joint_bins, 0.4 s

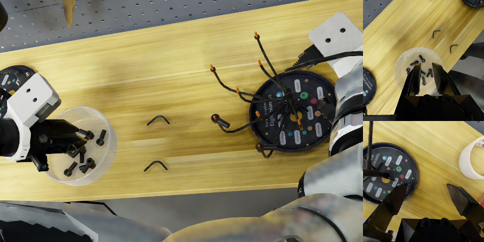R joints -44 -19 17 55 -2 24 28, 333 -162 17, 43 24 -87, 59 -80 7, 82. L joints -9 52 -14 8 -17 26 -40, 237 217 64, 38 -38 -85, -67 -74 4, 23. Camera -15 -215 697, 37 37 -85, 15 -93 -33

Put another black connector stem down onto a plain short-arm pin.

128 128 128 129 128 127 128 255 126 127 129 136 129 131 131 74
